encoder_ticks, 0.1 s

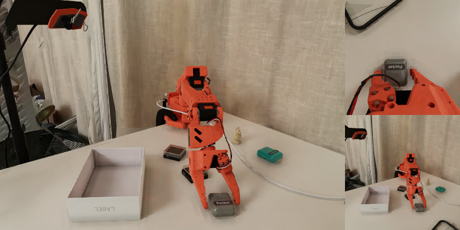R joints 28 57 -46 49 93, 314 -158 18, 45 -23 -86, -47 -88 0, 48. Camera 578 -412 314, -79 50 -36, 53 85 1
2363,2698,1520,2606,3102,48

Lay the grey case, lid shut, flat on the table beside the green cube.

2362,2698,1525,2606,3100,26
